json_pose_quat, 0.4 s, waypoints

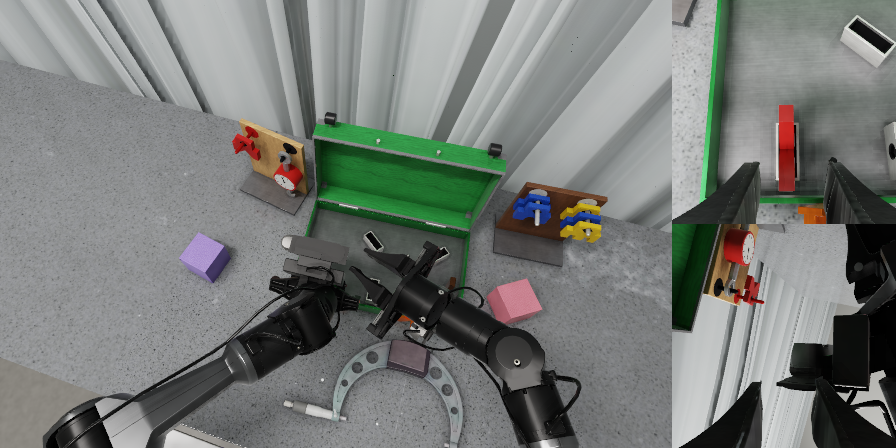R 388 37 227, 40 86 -31, -91 33 -26, 26. L 391 108 90, 57 2 -82, 5 -100 0, 37. Camera 156 12 807, 43 13 -89, 29 -96 0
{"right": {"position": [0.388, 0.037, 0.227], "rotation": [0.535, -0.524, 0.616, 0.244], "gripper": 0.026}, "left": {"position": [0.391, 0.108, 0.090], "rotation": [0.005, -0.953, -0.024, -0.301], "gripper": 0.037}}

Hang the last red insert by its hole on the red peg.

{"right": {"rotation": [0.535, -0.523, 0.617, 0.244]}, "left": {"position": [0.406, 0.112, 0.046], "gripper": 0.026}}
